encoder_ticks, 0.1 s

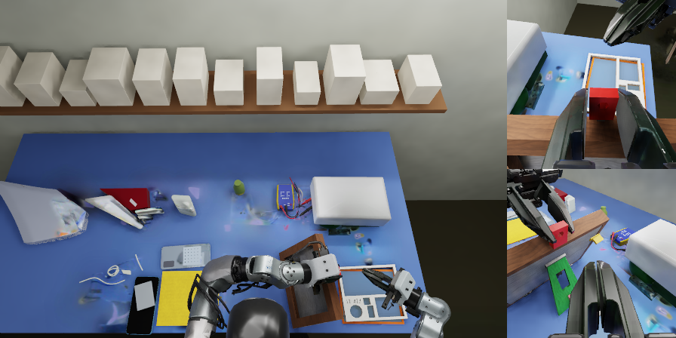R joints 8 -60 -42 5 51 11 88, 219 -271 201, 54 81 -23, 83 -56 -1, 0. L joints -92 12 -49 -4 -89 56 22, 218 -194 202, 16 -86 -48, -98 -18 1, 22. Camera 49 15 1095, 46 2 -89, 4 -100 -1
2137,1368,1575,2109,2625,2173,3045,0,1000,2181,1491,2002,1034,2686,2296,22

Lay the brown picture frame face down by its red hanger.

2137,1368,1575,2109,2625,2173,3045,0,1009,2213,1509,1960,1001,2701,2315,0
